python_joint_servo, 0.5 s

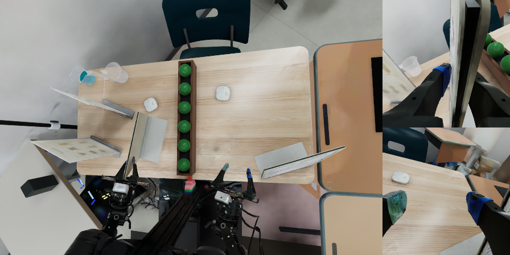R joints -54 33 -13 117 12 -44 24, 195 -220 227, 98 -19 -7, -16 -92 35, 66. L joints 56 -31 2 133 4 16 -7, 223 148 270, 98 -17 -11, -20 -91 -37, 6. Camera 298 -203 850, 5 22 -97, 0 -97 -22
right.servo_j([-0.946, 0.569, -0.234, 2.047, 0.202, -0.774, 0.422])
right.gripper.move(0.066)
left.servo_j([0.975, -0.533, 0.037, 2.323, 0.069, 0.276, -0.116])
left.gripper.move(0.006)

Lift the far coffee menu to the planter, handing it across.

right.servo_j([-0.998, 0.265, -0.128, 2.026, 0.181, -0.778, 0.446])
right.gripper.move(0.067)
left.servo_j([0.873, -0.274, 0.269, 2.099, 0.262, 0.445, -0.247])
left.gripper.move(0.000)
